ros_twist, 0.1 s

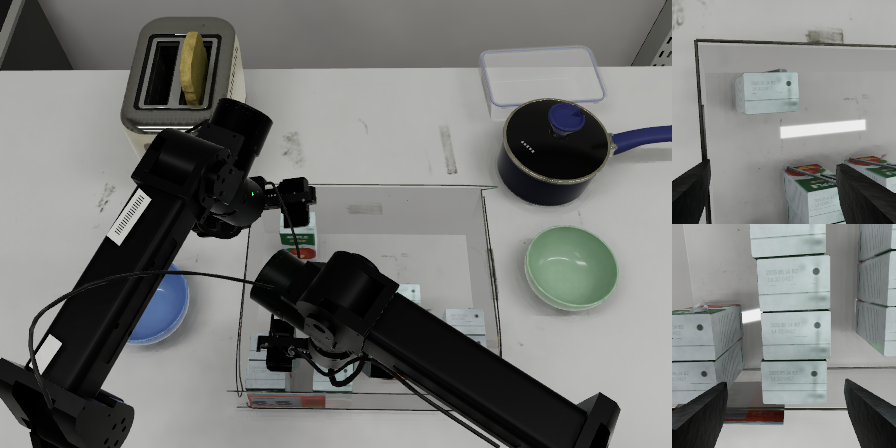R 225 22 126, 12 6 -99, -5 -100 -7, 74. L 399 100 178, 29 -27 -92, -5 -96 27, 70. Camera -24 6 898, 50 1 -87, 0 -100 -1

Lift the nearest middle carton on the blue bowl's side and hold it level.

right_twist: {linear: {x: -0.021, y: 0.016, z: -0.009}, angular: {x: -0.15, y: 0.00, z: 0.10}}
right_gripper: {position: 0.074}
left_twist: {linear: {x: -0.024, y: 0.017, z: 0.032}, angular: {x: -0.66, y: 0.08, z: -0.09}}
left_gripper: {position: 0.070}
